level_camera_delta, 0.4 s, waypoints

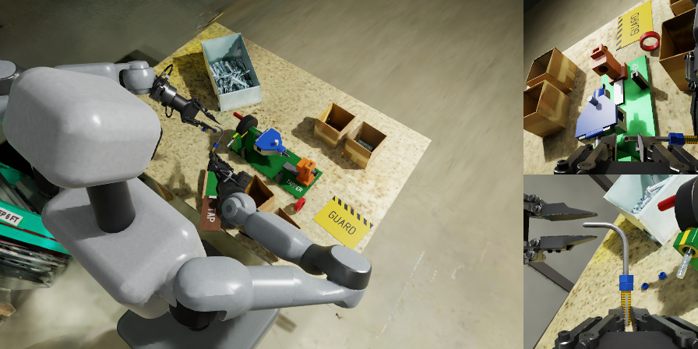R -170 1012 706, -37 31 88, 71 70 5, 10. L -153 934 764, 78 60 -16, -55 55 -63, 24. Camera 1143, 0 85 52, 100 0 0

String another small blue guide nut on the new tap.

R500500500500500500490 L478493508499499505501
